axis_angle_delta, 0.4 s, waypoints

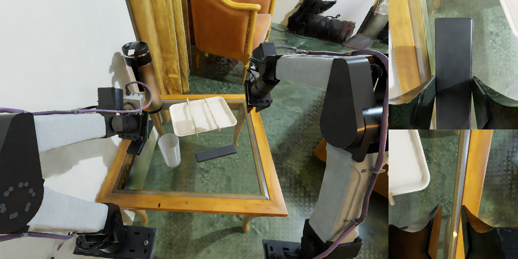R 461 -151 111, 52 7 -85, 12 -99 -1, 28. L 334 268 80, 71 -7 -70, -10 -99 -1, 48. Camera -88 -2 567, 68 11 -73, 10 -99 -5

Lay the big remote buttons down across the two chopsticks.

right position: -3.0 -4.9 2.9; rotation: -0.26 0.77 -0.59 3.3; gripper: 2.8
left position: 9.6 -8.4 1.4; rotation: 0.01 0.03 -1.00 30.9; gripper: 3.0
